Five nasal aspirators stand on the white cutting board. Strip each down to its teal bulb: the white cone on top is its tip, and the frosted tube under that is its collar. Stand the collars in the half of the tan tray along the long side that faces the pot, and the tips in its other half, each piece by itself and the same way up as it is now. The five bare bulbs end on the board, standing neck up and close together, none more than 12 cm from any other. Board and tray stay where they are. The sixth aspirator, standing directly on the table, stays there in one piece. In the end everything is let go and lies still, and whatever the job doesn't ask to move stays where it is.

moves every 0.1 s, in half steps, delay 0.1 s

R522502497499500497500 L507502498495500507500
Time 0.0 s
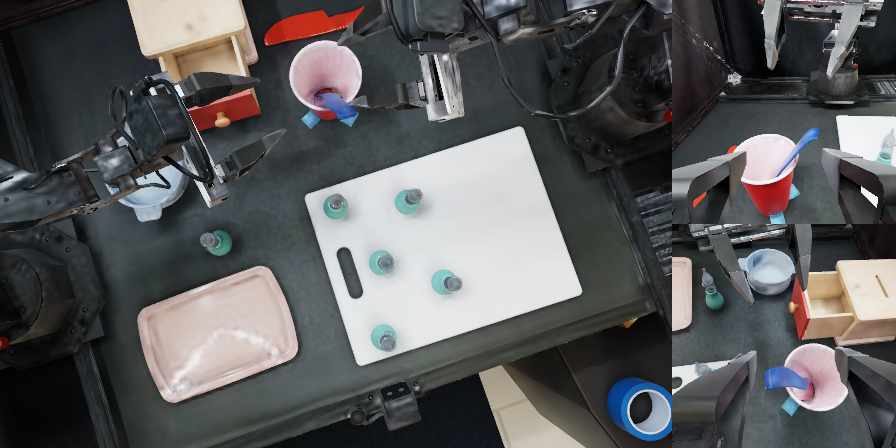C585 R502630302417555491482489598061 L481640297586524545455492589061

R542502494498498493500 L513502494493500514500
R565496489496498492500 L530498487493502521500
R578496483496496492500 L544490483493504521500
R577496480496494494500 L548488483495504521500
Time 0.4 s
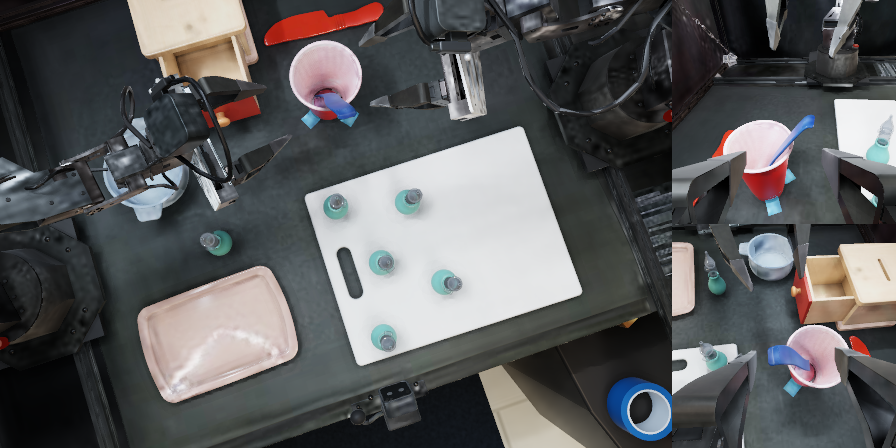C585 R512631301420560490481490598061 L484643295583537543457493590061

R579500481496494494500 L550492484493504521500
R581504481496494494500 L553496480486506521500
R581504480496492492500 L556492479485506520500
R581506480496492492500 L558492480486508521500
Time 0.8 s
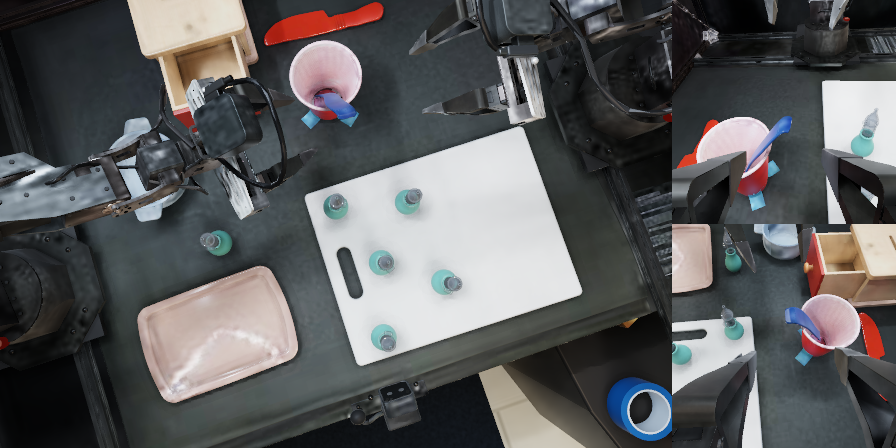C585 R526631299423562487478493597061 L492644291577552536461493592061

R583506480496492494500 L558494480488508521500
R581508480495490496500 L556496479491508520500
R581510481495490496500 L559496476490508522500
R582514482495488496500 L564494475488508521500
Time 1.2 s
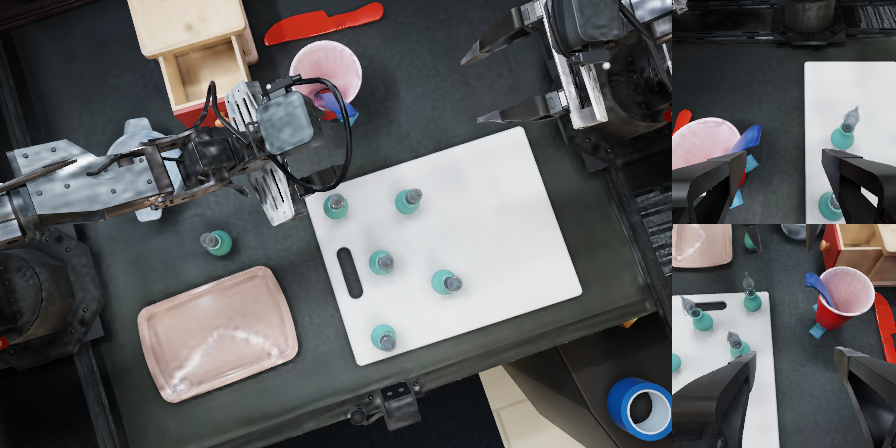C585 R541632296425564482473496596061 L501646287570566528466496594061

R577514480495488496500 L561492477489508519500
R570516482495488496500 L565496476488506523500
R567518483497486497500 L573496472489508526500
R551514488498490499500 L562494475493508521500
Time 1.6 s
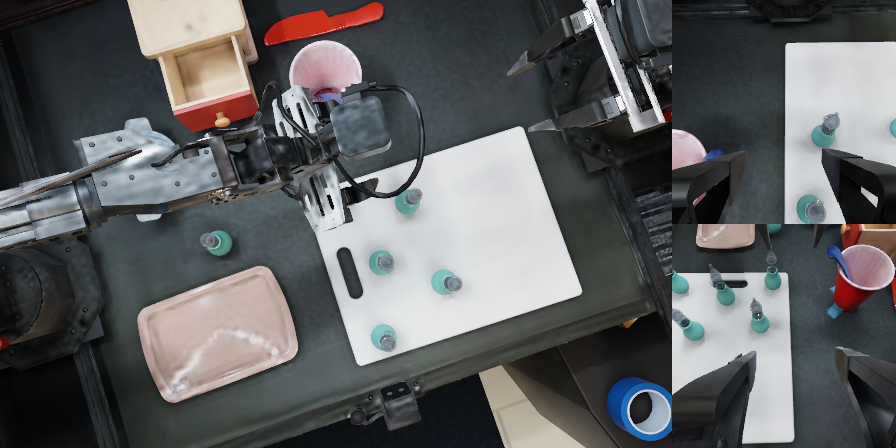C585 R554634294427563475466498594061 L512649282558579519470498595061

R533516490499492497500 L562496475493506521500
R522516493499492496500 L563496477491504520500
R517516495500496494500 L560496479493504519500
R509512499 L551494480495504515500
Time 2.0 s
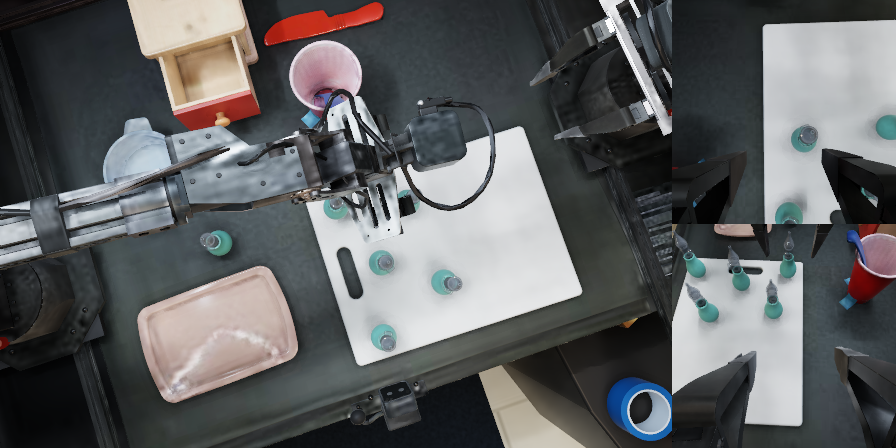C585 R559636293428564472463499593061 L521653278545588513473500596061

R503508497 L541492485497504509500
R501506496 L534492487497502508500
R499504496 L529486491499502504500
R499504496 L525482494499502502500
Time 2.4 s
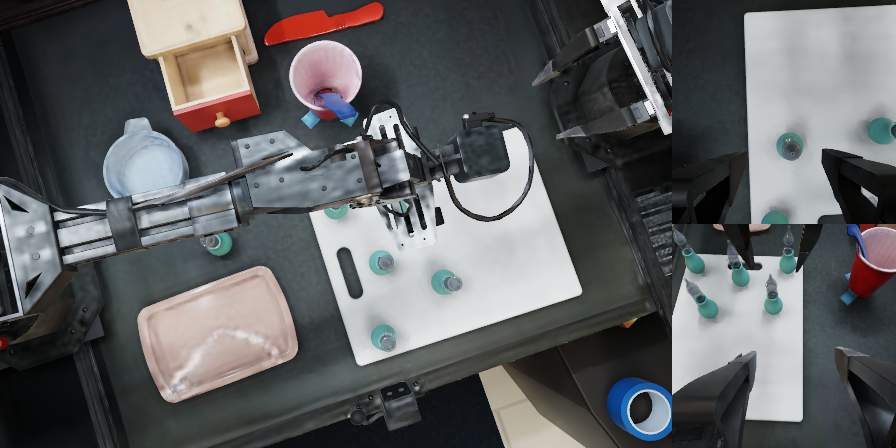C585 R559636293429564472462499593061 L527657276537592510475500597061

R499504496 L521482495
R499504497 L516484497
L513484498499500496500
L514484496
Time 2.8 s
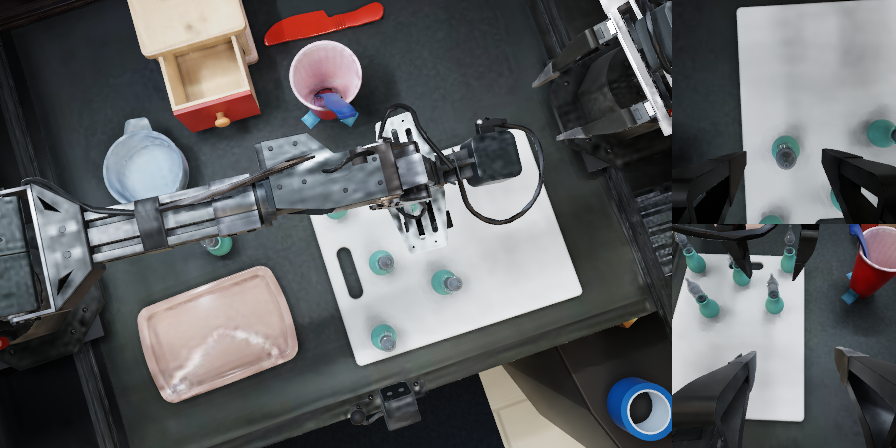C585 R559636292429565471462500592061 L528659275535593509476500597061

L514482496
L511476500
L511470500502502494500
L510468501502500494500
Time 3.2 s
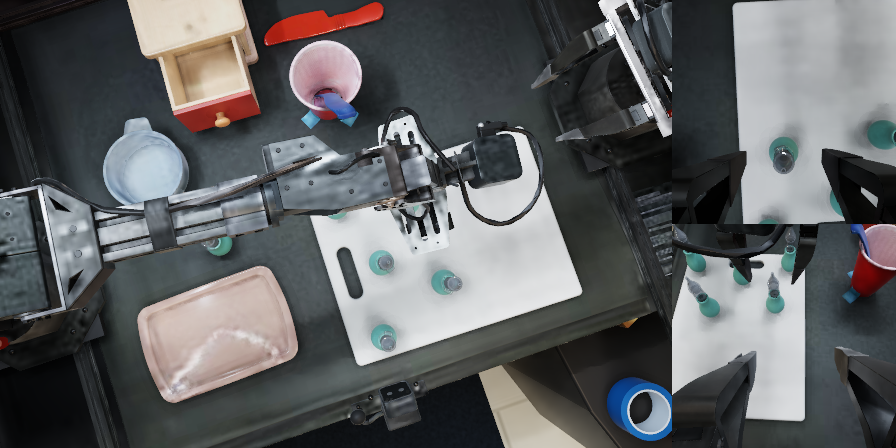C585 R559637292430565471462500592061 L529661275534594508475501597061

L509468499502502494500
L509468499502500494500
L509470499502500494500
L506474500
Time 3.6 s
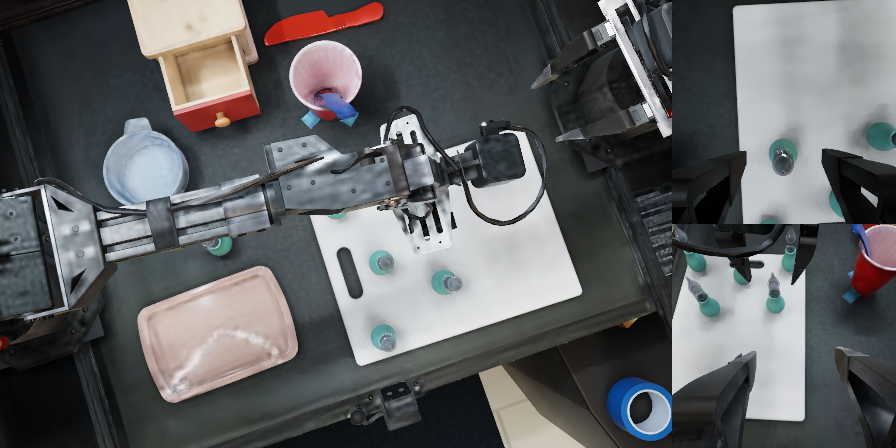C585 R559637292430565471462500592061 L530659274534594508476500597061

L502480501
L502482501
L502486501
L501486503
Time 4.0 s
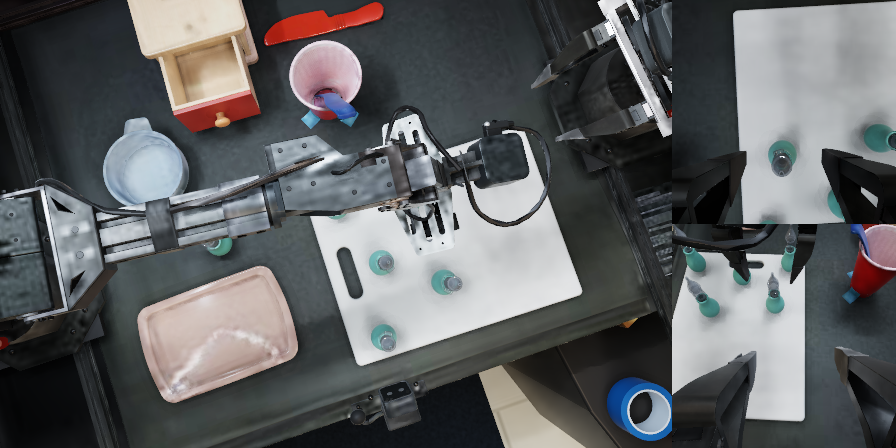C585 R559637292430565471462500592061 L530658274535593509476500597061

L499490502
L500492500
hold
hold
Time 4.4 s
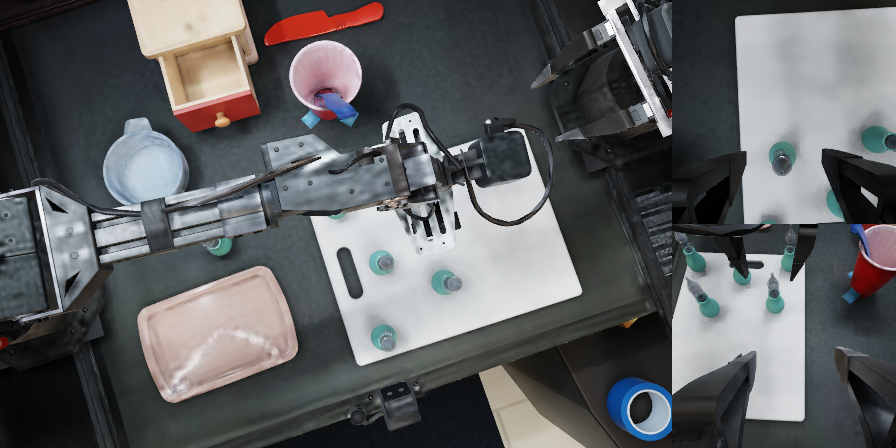C585 R559637292430565471462500592061 L530657274536593509476500597061

hold
hold
L490520499500500500482
L480538497500500500482
L480552495500500500490
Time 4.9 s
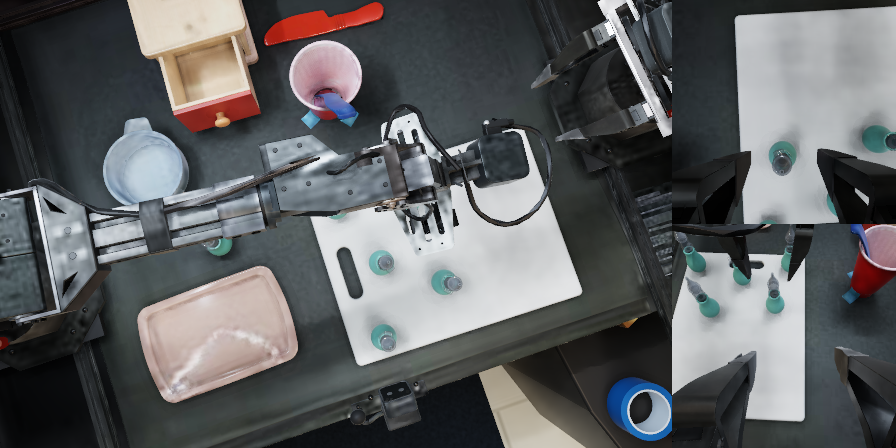C585 R559637292430565471462500592061 L529659274536593509476500597044

L486552497
L492546499
L494540500
L492538499
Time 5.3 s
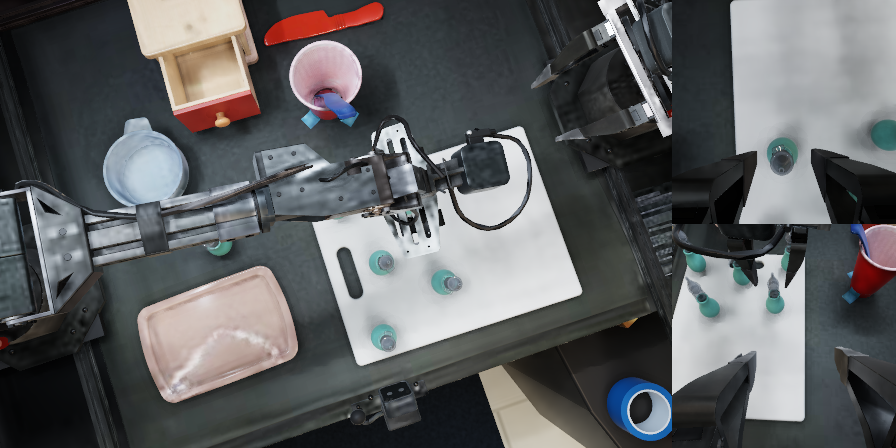C585 R559637292430565471462500592061 L528665274538592509476500597044

L492536499
L492536499
L494536500
L494540500
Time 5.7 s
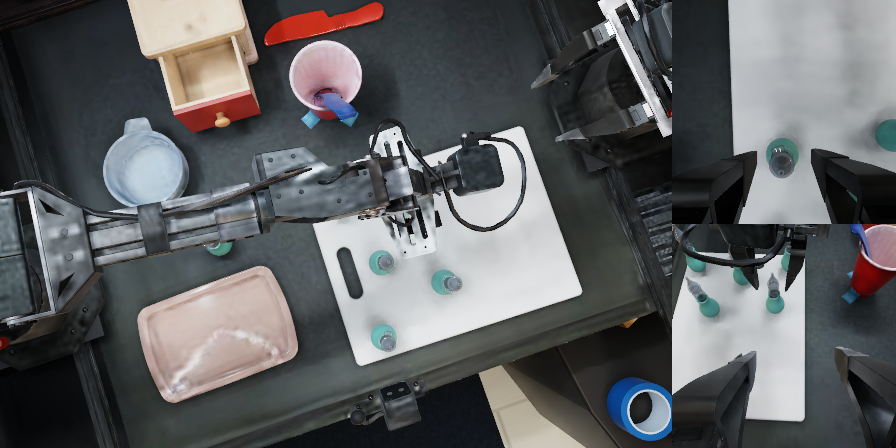C585 R559637292430565471462500592061 L528667274538592509476500597044

L494544500
L492540499
L490536499498502506500
L492532499498502506500
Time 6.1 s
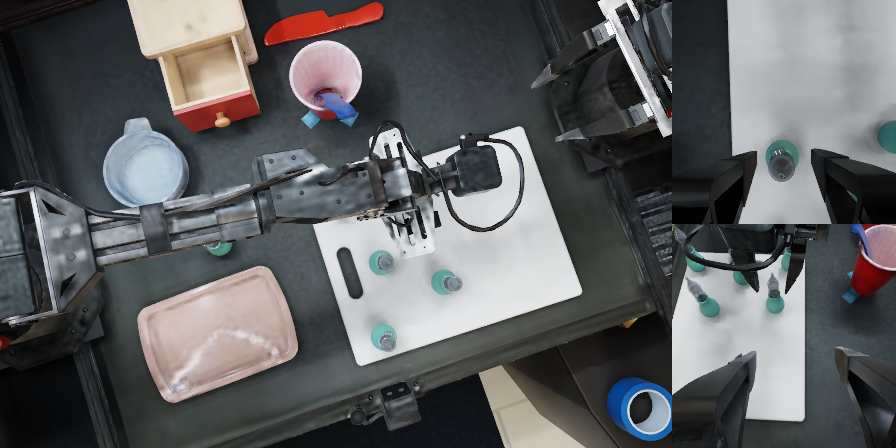C585 R559637292430565471462500592061 L528669274539592509476500597044

L492530499498500506500
L491528501498500506500
L492530499498500506500
L494524500
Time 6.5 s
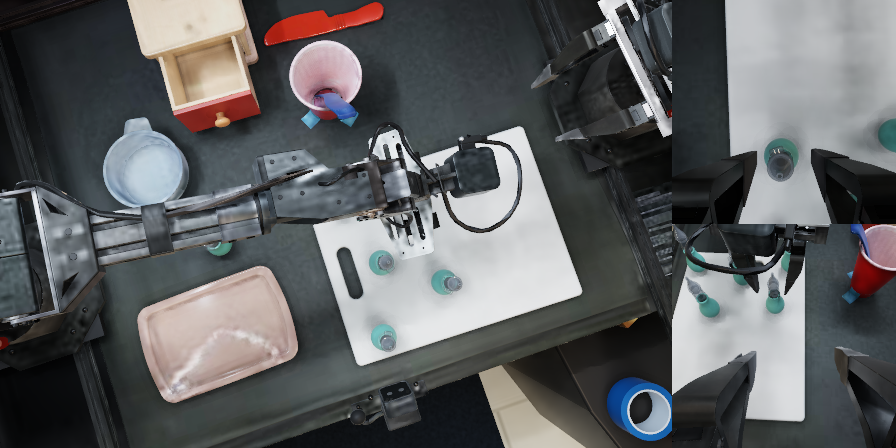C585 R559637292430565471462500592061 L528670274538592509476501597044

L496516501
L497508503
hold
hold
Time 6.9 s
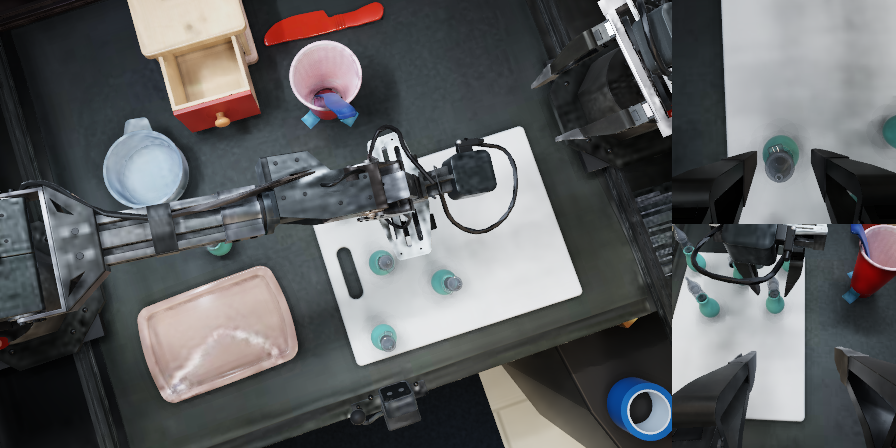C585 R559637292430565471462500592061 L527672273537593508476501597044

hold
hold
hold
hold
hold
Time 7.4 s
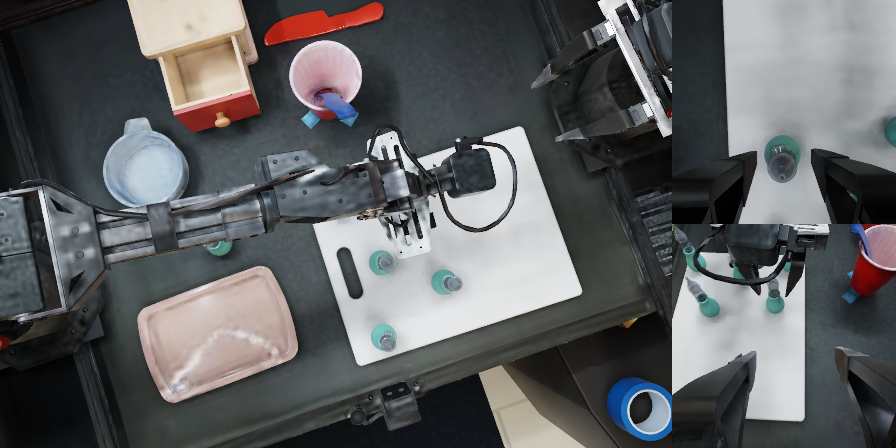C585 R559637292430565471462500592061 L527672274537593508476501597044

hold
L500500500500500500467
L500500500502502501467
L500502500500500500480
L501500498500500500492
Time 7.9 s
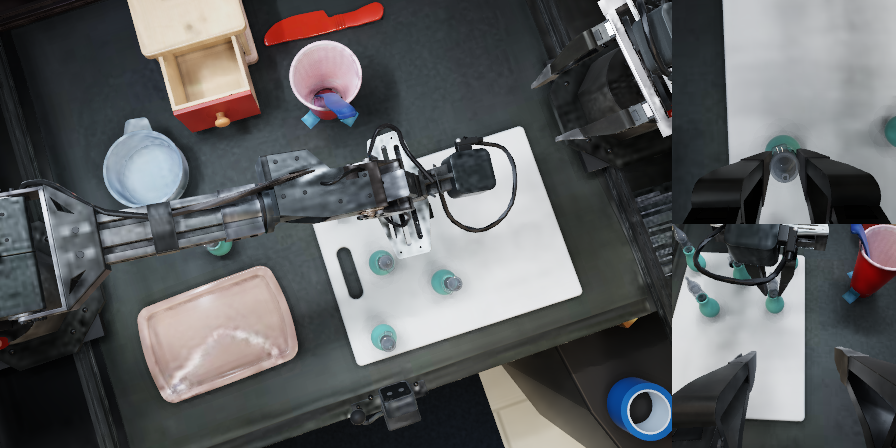C585 R559637292430565471462500592061 L527672274537593508476501597019

L503498499500500500492
L501500498500500500492
L501488498
L501478498
L503454499
L504430499
L486432491
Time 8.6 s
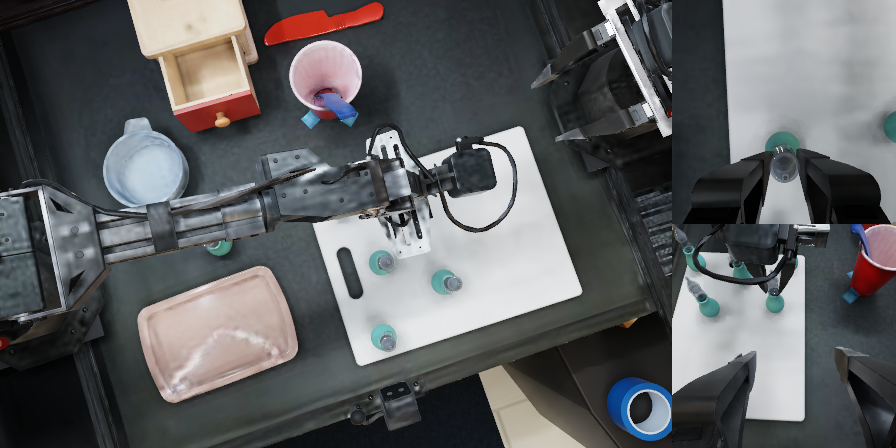C585 R559637292430565471462500592061 L526670274534594508476501597019

L465444479502500494490
L445464468502500494490
L436480459
L432484453
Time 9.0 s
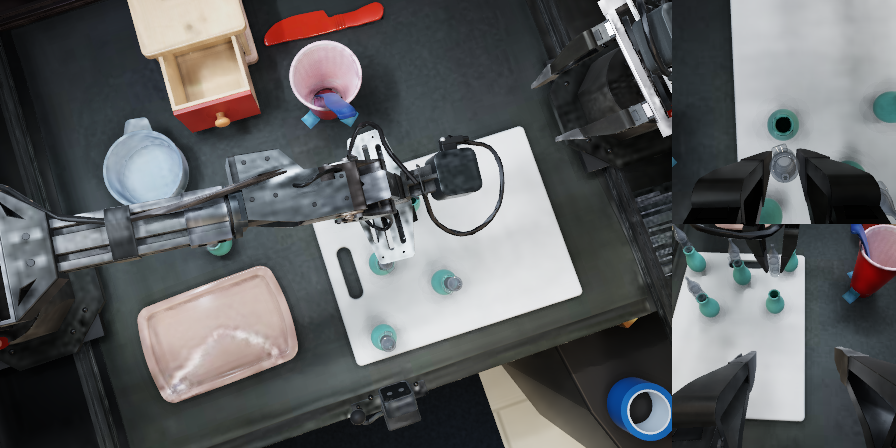C585 R559637292430565471462500592061 L517665271535593508475500597019

L456484468
L454492467
L442496465
L432498459
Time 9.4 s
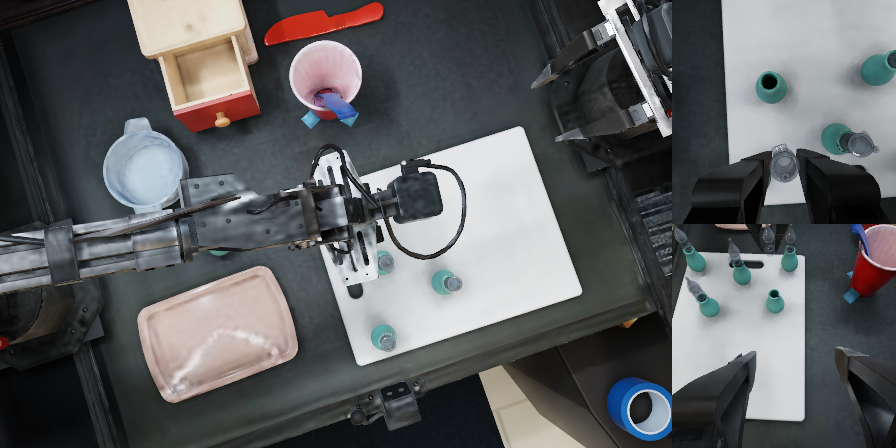C585 R559637292430565471462500592061 L507666265535593508475500597019

L454496469
L452500468
L442504465
L432506459
